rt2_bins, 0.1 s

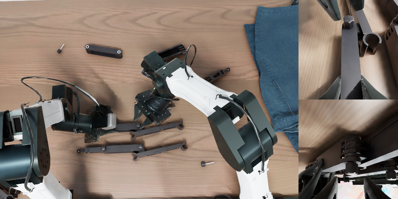R 261 63 61, -37 54 -76, -79 -61 -4, 28. L 255 142 25, 1 -81 -59, -100 -2 0, 19. Camera 30 19 907, 34 1 -94, -2 -100 -2

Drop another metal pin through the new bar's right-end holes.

0 131 128 134 130 125 128 177 128 128 128 128 128 128 108
